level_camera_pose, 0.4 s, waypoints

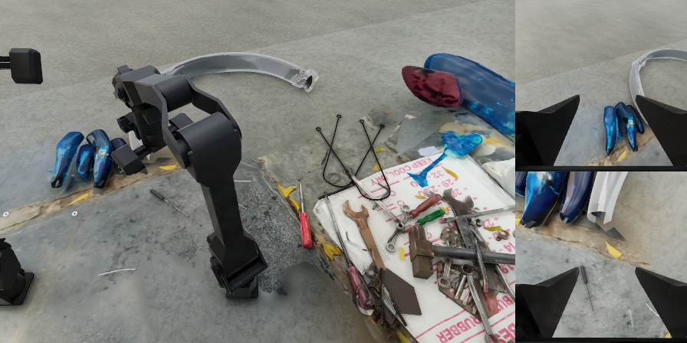R -226 604 516, -9 99 12, 73 -2 69, 86. L -496 405 581, -2 67 74, 100 1 2, 86. Camera 674, 1 78 62, 100 -1 0
R444651379491599512573498569086 L376601395498567574600501502086

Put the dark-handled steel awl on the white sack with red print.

R437662367502600498559500581086
